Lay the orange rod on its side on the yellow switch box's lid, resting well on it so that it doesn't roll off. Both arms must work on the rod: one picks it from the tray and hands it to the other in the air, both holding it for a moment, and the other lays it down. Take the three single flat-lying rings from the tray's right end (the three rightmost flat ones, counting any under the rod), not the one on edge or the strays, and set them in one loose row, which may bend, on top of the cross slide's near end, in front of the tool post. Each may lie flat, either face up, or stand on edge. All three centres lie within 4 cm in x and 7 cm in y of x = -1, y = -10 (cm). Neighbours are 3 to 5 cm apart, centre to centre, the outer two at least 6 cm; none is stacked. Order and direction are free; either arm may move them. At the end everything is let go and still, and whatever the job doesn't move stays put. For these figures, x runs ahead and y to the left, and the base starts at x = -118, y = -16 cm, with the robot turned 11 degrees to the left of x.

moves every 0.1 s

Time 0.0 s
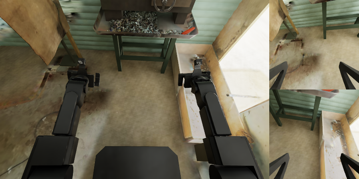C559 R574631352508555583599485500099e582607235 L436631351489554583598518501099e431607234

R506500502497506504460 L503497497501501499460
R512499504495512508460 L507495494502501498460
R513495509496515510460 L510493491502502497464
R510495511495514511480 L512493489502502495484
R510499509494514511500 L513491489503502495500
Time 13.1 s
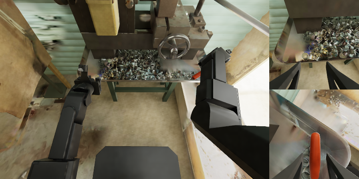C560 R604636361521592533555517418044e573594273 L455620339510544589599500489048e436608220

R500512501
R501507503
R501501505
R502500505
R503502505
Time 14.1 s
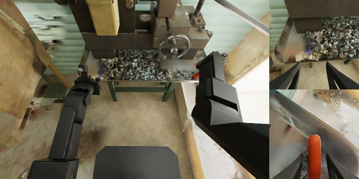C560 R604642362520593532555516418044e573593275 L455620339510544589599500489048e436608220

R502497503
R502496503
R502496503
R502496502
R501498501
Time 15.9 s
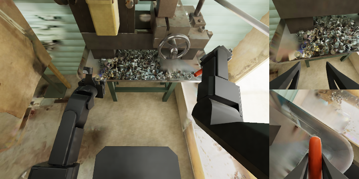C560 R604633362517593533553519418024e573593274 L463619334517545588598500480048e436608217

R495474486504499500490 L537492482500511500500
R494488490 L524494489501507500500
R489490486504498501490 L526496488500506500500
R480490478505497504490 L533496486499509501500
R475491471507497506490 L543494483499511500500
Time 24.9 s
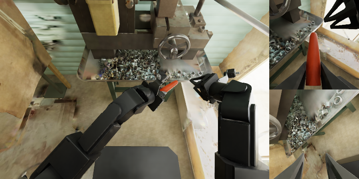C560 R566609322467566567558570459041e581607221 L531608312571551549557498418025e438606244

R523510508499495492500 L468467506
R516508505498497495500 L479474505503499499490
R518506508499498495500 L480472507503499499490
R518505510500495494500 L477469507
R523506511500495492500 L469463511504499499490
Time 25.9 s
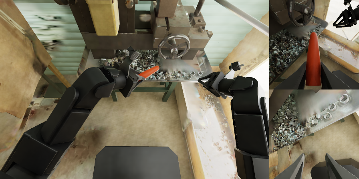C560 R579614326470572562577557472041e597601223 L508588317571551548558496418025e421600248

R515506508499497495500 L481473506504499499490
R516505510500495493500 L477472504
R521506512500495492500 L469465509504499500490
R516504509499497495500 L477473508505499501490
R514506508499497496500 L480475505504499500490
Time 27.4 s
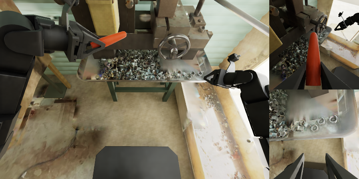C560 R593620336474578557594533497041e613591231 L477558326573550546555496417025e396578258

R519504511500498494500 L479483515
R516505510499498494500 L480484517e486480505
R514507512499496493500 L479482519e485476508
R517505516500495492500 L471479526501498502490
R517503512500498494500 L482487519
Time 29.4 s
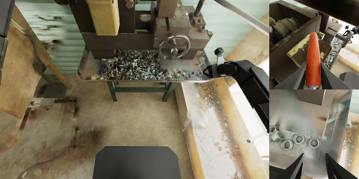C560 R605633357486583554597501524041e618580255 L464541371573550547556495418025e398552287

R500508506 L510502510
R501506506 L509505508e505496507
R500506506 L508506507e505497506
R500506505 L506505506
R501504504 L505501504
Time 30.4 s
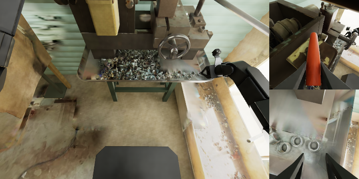C560 R605636359486583554597501524041e616580257 L466544375573550548557496418025e401552289

R500500502 L505506500
L505505500
L505505500
L505504500
L504503499
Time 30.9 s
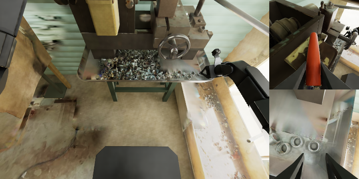C560 R604637359486583554597501524041e616580257 L467545375573550547556496418025e401552289

L502502500
hold
hold
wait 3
R499504503 L500500500499500500522
R498508505 L500500500499500500522
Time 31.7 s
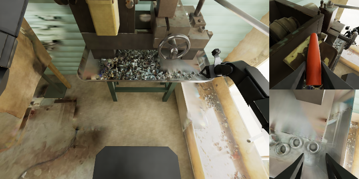C560 R605637360487583554597500524041e616580258 L467546375573550547556496417037e401553289

R496511505 L500499500500500499517
R496512504
R498511503 L491497494
R499510503 L483494488
R499508502 L476490484
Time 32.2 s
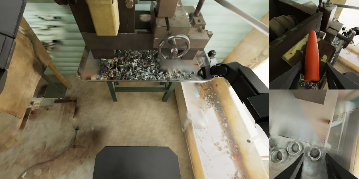C560 R603642362486583554597500524041e613580262 L465546373573551545555494417045e400553288

R499506502 L474486484
R499504501 L478484487
R500503501 L485487489
R500502501 L488489490
R500503500 L490489491
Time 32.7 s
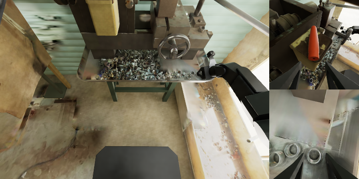C560 R603644363487583554597500524041e612580263 L458542368573551546556494417045e394551283

R499502501 L490489492
R499502500 L491490493
R499501501 L491490493
R499501501 L491490493
R499502501 L491490493e490491492
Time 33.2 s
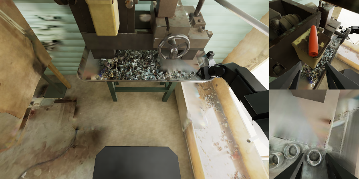C560 R603645364486583554597500524041e612580264 L455540366573550546556494417045e392550281

L493492495e491491493
L495495496
L500493497
L501492497
L501492497
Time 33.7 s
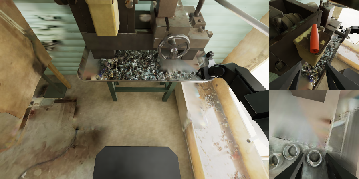C560 R603645364486583554597500524041e612580264 L453540366573551546556494418045e390549280

L501492498
L500494498
L499496499
L499498499
hold
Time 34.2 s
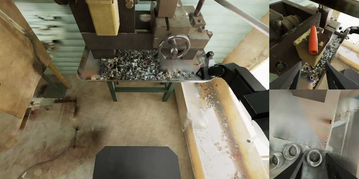C560 R603645364486583554597501524041e612580264 L453539365573550547556495417045e390548280

hold
R500500499500499499474
R500500500500499499474
R500499500500500500486
R500499500500500500488
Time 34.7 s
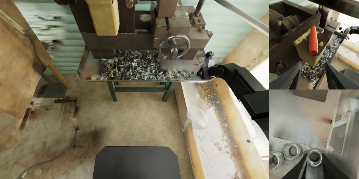C560 R603645364486583554597500524027e612580264 L453539365573550547556495417045e390548280

R500499500501500500488
R500499500500500500488
R504489495
R507479492
R501463489
R498457483502500499490
R480451483504496500490
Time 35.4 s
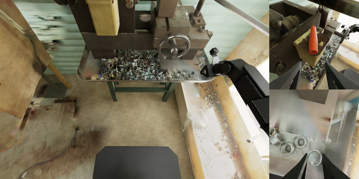C560 R601634358487585551597501524027e615581257 L453538365573550547556495417045e390548280

R469446485505494500490
R467443486505495500490
R470442486504495500490
R472441489504495500490
R475440494504496500490
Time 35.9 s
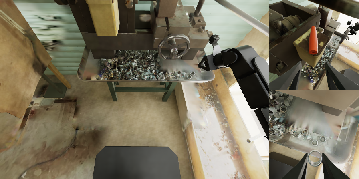C560 R585611351483585550595501531027e616582254 L453538365573550547556495417045e390548280

R478437502504497500490
R479433510505498500490
R480430519506498500490
R478435520505497501490e503472537
R475443521503498501490e502467540
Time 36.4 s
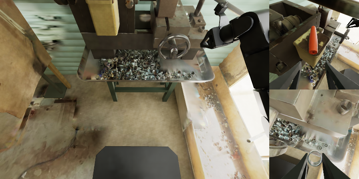C560 R576586356481583552595502532027e615576264 L453538365573550547556495417045e390548280

R478446521502499497490
R476459520
R469473519e490478530
R468487516e492476527
R485493509
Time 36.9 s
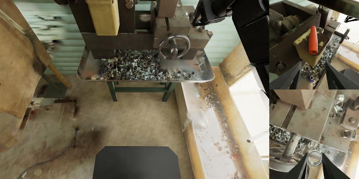C560 R562567365483583553594499533027e611563282 L453538365573550547556495417045e390548280

R483492511
R473497513e489485519
R462497516e484480525
R478496510
R480499510
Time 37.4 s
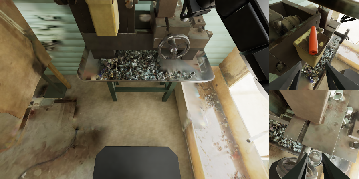C560 R550565371482583553594499533027e605557291 L453538365573550547556495417045e390548280

R475502512e486486517
R465500515e481481522
R478496509
R484502509
R486508510
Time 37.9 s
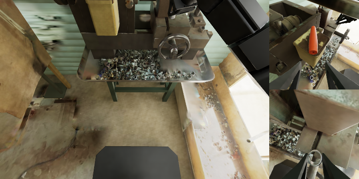C560 R539566376482583553594499533027e599552298 L453538365573550547556495417045e390548280

R481507510e489486511
R485502507e495482510
R498502506
R503508506
R501512504
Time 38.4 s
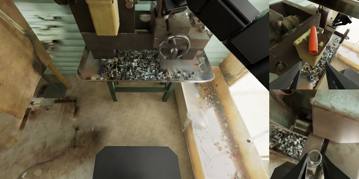C560 R534567379482582554594499533027e596548301 L453538365573550547556495417045e390548280

R499512502e501495501
R498509501e502492502
R504508502
R507502505
R507504505
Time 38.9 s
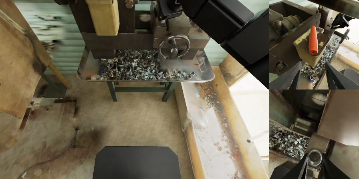C560 R532572380482583553594499534027e595547302 L453538365573550547556495417045e390548280

R506504503
R506504501e505495500
R505503501e505495500
R508501502
R510499503
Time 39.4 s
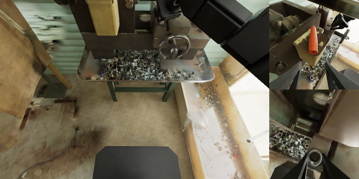C560 R531573380481583552594500534027e595547302 L453538365573550547556495417045e390548280

R510499502
R508499502
R503499501
R501499501
hold
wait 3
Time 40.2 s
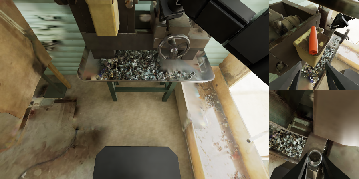C560 R533573380482583553594499533027e596546302 L453538365573550547556495417046e390548280

R500500500500500500516
R500500500500500500516
R500500500500500500512
hold
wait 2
R502489497
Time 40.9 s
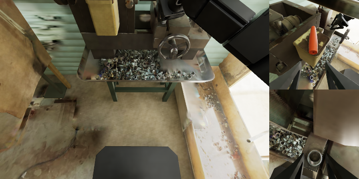C560 R533573380482583553595499533041e597546301 L453538365573550547556495417046e390548280

R505478494
R516475490501501500500
R523480484502502501500
R521489485501503501500
R521494484501503501500e524490488
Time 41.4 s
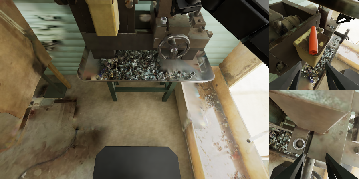C560 R545566376486583554597499525041e605542298 L453538365573550547556495417046e390548280

R521499482501503501500e525490486
R531500481501503498500
R518496488
R514501485500501501500
R518504482500503502500
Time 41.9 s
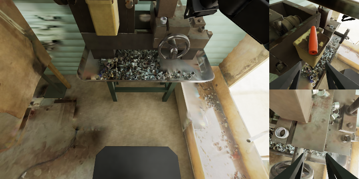C560 R558565371492583555598498518041e615539291 L453538365573550547556495417046e390548280

R528509479499505502500e525497479
R519509484499503501500e518493485
R515512484500502498500
R511517481499503500500
R517522477499504500500
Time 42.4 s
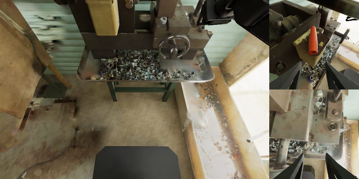C560 R571570364497583556600499507041e623539283 L453538365573550547556495417046e390548280

R513521482498503500500
R506523483499502501500
R503525484500503501500
R508536478498504500500
R505526484
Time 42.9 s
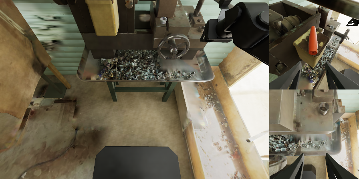C560 R578583357502584554600499498041e627545277 L453538365573550547556495417046e390548280

R501525486499502500500
R501528488500505501500
R501540483498505501500
R497529486
R498525492499504501500
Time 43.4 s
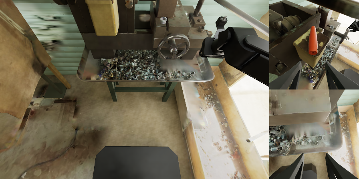C560 R582596353508584554599499488041e627551273 L453538365573550547556495417046e390548280

R501528497500508501500
R499541495498508502500
R496534495497505502500
R499531499498507502500
R502531505500511502500
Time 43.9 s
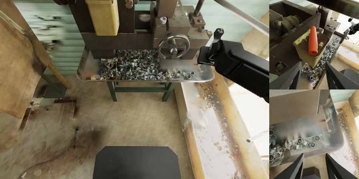C560 R585608354515583554597499474041e623559272 L453538365573550547556495417046e390548280

R501542503498512502500
R497534498497507501500
R499531502497509502500
R501530509499511502500
R498536507497512503500
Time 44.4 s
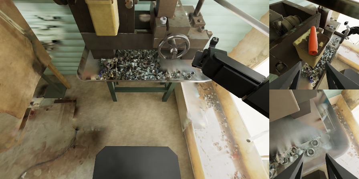C560 R588621358524583550590500457041e615567275 L453538365573550547556495417046e390548280

R496529499496507502500
R498523500497506501500
R500519503499506501500e484515500
R495521502498506503500e482517501
R493520499498505503500
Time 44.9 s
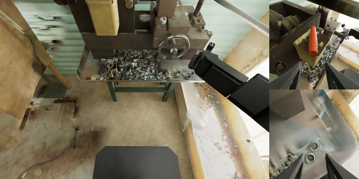C560 R590629360528584546585500448041e608573276 L453538365573550547556495417046e390548280

R495516498498503501500
R496514498499503501500
R494513499499503502500
R493514498498503503500
R493515498498503502500
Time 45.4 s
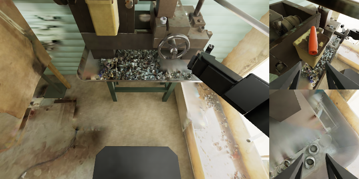C560 R591633362531584544582499443041e605575277 L453538365573550547556495417046e390548280

R493513499499502502500
R491510498
R492508496
R492507496
R492507496
R492508495
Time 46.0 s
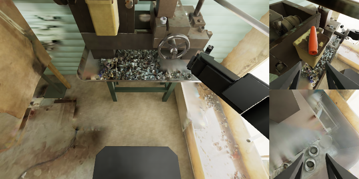C560 R591634362531584543581500442041e604575278 L453538365573550547556495417046e390548280

R492507496
R493506496
R495503498
hold
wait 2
R501507501
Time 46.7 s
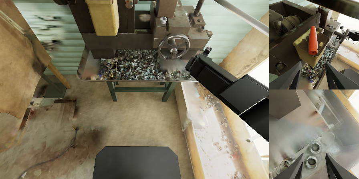C560 R589636361530585543582501442041e603577278 L453538365573550547556495417046e390548280

R502512503
R504513501
R504511501
R505509502
R504508502
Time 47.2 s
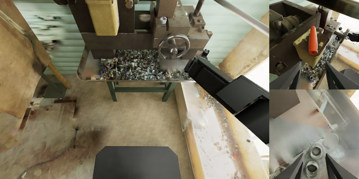C560 R590641363529585543582501442041e601578278 L453538365573550547556495417046e390548280

R503505502
R503505502
R503505503
R503505503
R502502502
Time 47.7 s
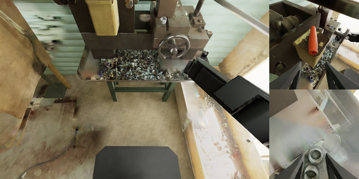C560 R591645363530586542582500442041e599579278 L453538365573550547556495417046e390548280

R501499502
R501497503
R501497503
R501497503
R500497503
R500497502
R500498501
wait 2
R500499501500501500473
R500499501500501500473
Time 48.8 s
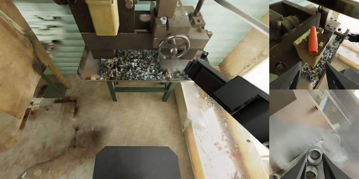C560 R591645363530586542581500442029e599579278 L453538365573550547556495417046e390548280

R500499501500500500485
R500499500500500500488
R501499500500500499488
R501499501500500500488
R504489498
R508479496
R503462495502493499490
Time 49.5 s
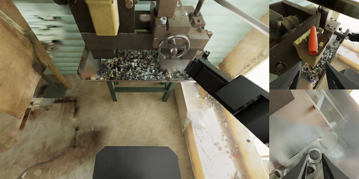C560 R591642361529587540581500441027e602577278 L453538365573550547556495417046e390548280

R498452492502488498490
R489445491504482498490
R481443492504478499490
R479440492504478500490
R481439492504479499490
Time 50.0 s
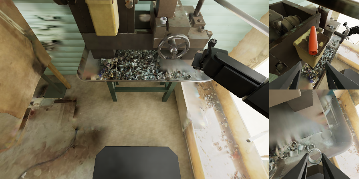C560 R586619356516587546594500466027e617566274 L453538365573550547556495417046e390548280

R481437495504480499490
R482437497503480499490e519472498
R484436503503483499490e514474502
R486437506503486500490
R488435512504488500490
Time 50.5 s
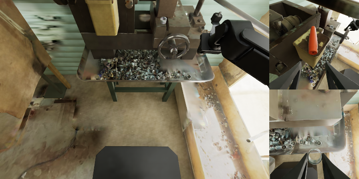C560 R577591356502587549600500496028e624553276 L453538365573550547556495417046e390548280

R489436514504489500490
R482444516503488500490
R477448519503488500490
R471465521502490500490
R468480521501492500490e482479526
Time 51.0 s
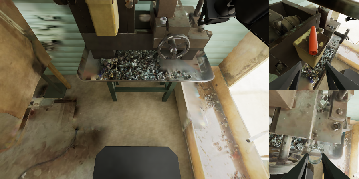C560 R565567365491585552599501516028e621541285 L453538365573550547556495417046e390548280

R469490517499493500490e482480523
R486494511500496498490
R483498512500497499490
R476503513499495499490
R466500517500493499490e477489521
